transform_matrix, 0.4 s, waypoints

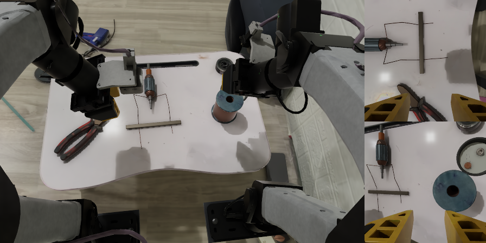R 271 -162 171, 42 29 -86, 1 -95 -31, 29. L 247 103 173, 0 -38 -93, -100 0 0, 38. Camera -28 9 646, 42 -8 -91, -10 -99 4
right matrix: 0.909 0.006 0.417 0.271 -0.125 -0.950 0.286 -0.162 0.398 -0.312 -0.863 0.171; gripper: 0.029
left matrix: 0.005 -1.000 -0.001 0.247 -0.926 -0.005 -0.377 0.103 0.377 0.003 -0.926 0.173; gripper: 0.038

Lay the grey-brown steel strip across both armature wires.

done
